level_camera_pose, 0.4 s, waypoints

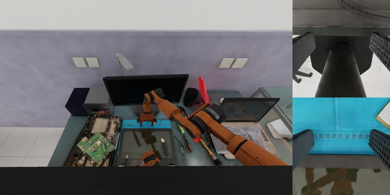R 2 856 440, -1 100 1, 100 1 1, 71. L 5 859 145, 0 100 1, 100 0 0, 70. Base. Camera 868, 0 77 64, 100 0 0
R500714360499600501600501501071 L501715286500600501600500500070 B500500500

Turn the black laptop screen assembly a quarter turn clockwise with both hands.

R499715357498600501600502501073 L501716288500600500600500500072
